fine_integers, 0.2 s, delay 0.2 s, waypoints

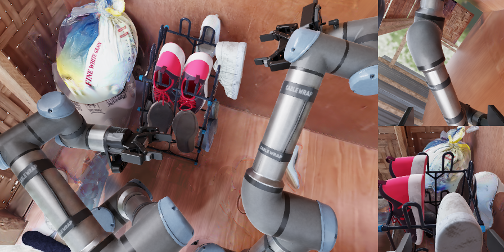R 566 -120 655, 1 82 -57, 100 -1 0, 88. L 236 41 556, 11 -97 22, 84 -3 -55, 87. Camera 3 -14 1227, 42 2 -91, 28 -95 11
56625,-11997,65533,-16441,-16355,-8653,8760,23613,4054,55556,6655,14333,-16861,8689

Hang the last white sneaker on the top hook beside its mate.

56574,-11997,65565,-16500,-16407,-8582,8755,21187,15849,43556,7752,19318,-14140,8760
